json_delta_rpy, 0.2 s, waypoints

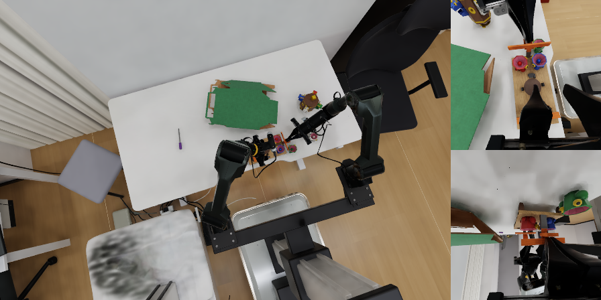R 236 -130 88, -20 79 -58, -97 -25 1, 0. L 211 -3 97, -6 -58 -81, -100 9 1, 47. Camera 42 257 1255, 20 -6 -98, -29 -96 0

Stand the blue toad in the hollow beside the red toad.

{"right": {"rotation": {"roll": 0.0, "pitch": 0.0, "yaw": -0.1}}, "left": {"position": {"x": 0.3, "y": 12.2, "z": 4.3}, "rotation": {"roll": 0.1, "pitch": -0.3, "yaw": 0.2}, "grip": 0.46}}
